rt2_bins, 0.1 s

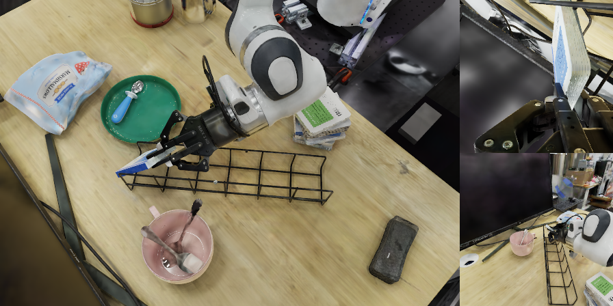R 667 73 108, 92 -29 -26, 10 82 -57, 13. Camera 774 402 757, -30 -34 -89, -75 66 0

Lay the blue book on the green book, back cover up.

0 126 126 138 129 125 127 255
